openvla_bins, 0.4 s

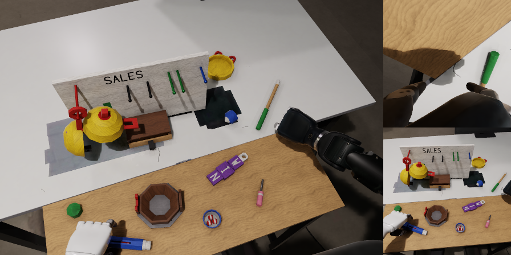R 288 7 915, 13 16 98, -88 -44 18, 54, tips -31 74 171, -33 144 178, -32 98 117, -52 101 114, -69 103 109. L -196 277 770, 14 29 95, 9 -96 28, 59, tips -7 75 175, -7 148 186, 6 98 122, 25 101 123, 44 103 122. Camera 862, 0 -50 -87

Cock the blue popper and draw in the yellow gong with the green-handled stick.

130 121 135 140 139 118 111 128 131 128 128 125 128 128 128 128 128 128 128 128 128 128 129 128 128 129 129 127 146 128 128 128 128 128 128 128 128 128 128 128 128 128 128 128
